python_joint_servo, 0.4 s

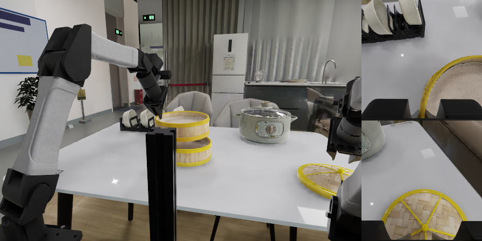R joints -27 62 33 -7 0 0, 276 -442 93, 72 -37 -59, -46 -89 0, 33. L joints -19 114 107 -41 -1 -3, 478 135 156, 62 -20 -76, -27 -96 3, 7. Camera -286 -49 329, 96 12 -24, 12 -99 0
right.servo_j([-0.478, 1.089, 0.576, -0.124, -0.004, 0.002])
right.gripper.move(0.033)
left.servo_j([-0.332, 1.994, 1.859, -0.722, -0.013, -0.059])
left.gripper.move(0.007)

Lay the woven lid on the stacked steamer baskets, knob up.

right.gripper.move(0.034)
left.servo_j([-0.332, 1.989, 1.855, -0.717, -0.001, -0.056])
left.gripper.move(0.000)
